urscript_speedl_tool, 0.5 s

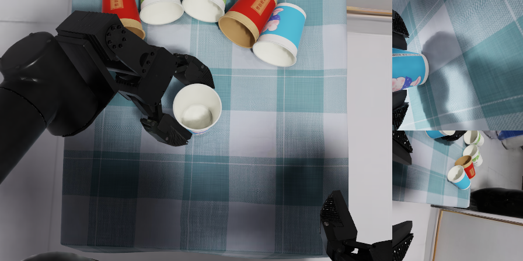R 226 759 97, -8 58 81, 99 -2 12, 82. L 3 905 223, 55 79 -26, 43 -1 90, 60. Camera 932, 0 98 22, 100 0 0

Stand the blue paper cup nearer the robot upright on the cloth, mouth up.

speedl(in_tool([0.000, 0.000, 0.000, 0.00, 0.00, 0.00]), a=5) # right
rq_move(0) # right
speedl(in_tool([-0.002, 0.001, 0.000, 0.00, 0.00, 0.00]), a=5) # left
rq_move(1) # left
